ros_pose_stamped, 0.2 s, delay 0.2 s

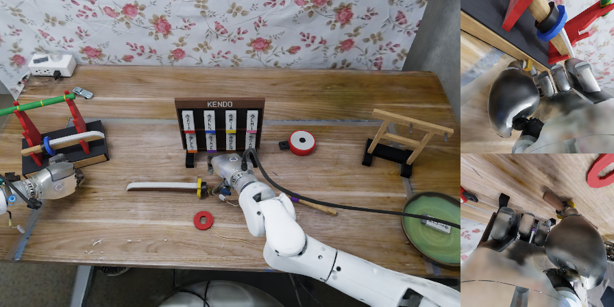R 511 19 62, 17 54 -83, -99 6 -16, 37, tips 29 -135 247, 29 -183 246, 29 -143 144, 51 -138 138, 63 -148 117. L 573 436 19, 83 26 -50, 30 -95 0, 12, tips -40 158 226, -39 180 226, -14 157 133, 6 160 130, 24 168 117. Camera 32 -28 877, 57 0 -82, -1 -100 0
right_pose: {position: {x: 0.5113, y: 0.0190, z: 0.0623}, orientation: {x: -0.671, y: 0.681, z: 0.139, w: 0.259}}
right_gripper: {position: 0.0375}
right_thumb: {thumb_x: 0.0287, thumb_y: -0.1350, thumb_z: 0.2470}
right_index: {index_x: 0.0288, index_y: -0.1834, index_z: 0.2461}
right_middle: {middle_x: 0.0286, middle_y: -0.1428, middle_z: 0.1444}
right_ring: {ring_x: 0.0508, ring_y: -0.1385, ring_z: 0.1377}
right_little: {little_x: 0.0634, little_y: -0.1481, little_z: 0.1170}
left_pose: {position: {x: 0.5727, y: 0.4363, z: 0.0192}, orientation: {x: -0.856, y: -0.132, z: -0.495, w: 0.077}}
left_gripper: {position: 0.0118}
left_thumb: {thumb_x: -0.0397, thumb_y: 0.1576, thumb_z: 0.2259}
left_index: {index_x: -0.0389, index_y: 0.1798, index_z: 0.2258}
left_middle: {middle_x: -0.0141, middle_y: 0.1575, middle_z: 0.1331}
left_ring: {ring_x: 0.0055, ring_y: 0.1599, ring_z: 0.1303}
left_little: {little_x: 0.0235, little_y: 0.1682, little_z: 0.1168}

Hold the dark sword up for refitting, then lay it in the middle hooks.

right_pose: {position: {x: 0.5111, y: 0.0191, z: 0.0624}, orientation: {x: -0.671, y: 0.681, z: 0.138, w: 0.259}}
right_gripper: {position: 0.0364}
right_thumb: {thumb_x: 0.0285, thumb_y: -0.1346, thumb_z: 0.2472}
right_index: {index_x: 0.0290, index_y: -0.1828, index_z: 0.2459}
right_little: {little_x: 0.0633, little_y: -0.1483, little_z: 0.1170}
left_pose: {position: {x: 0.5755, y: 0.4370, z: 0.0190}, orientation: {x: -0.856, y: -0.131, z: -0.493, w: 0.076}}
left_gripper: {position: 0.0000}
left_thumb: {thumb_x: -0.0396, thumb_y: 0.1577, thumb_z: 0.2258}
left_index: {index_x: -0.0388, index_y: 0.1795, index_z: 0.2257}
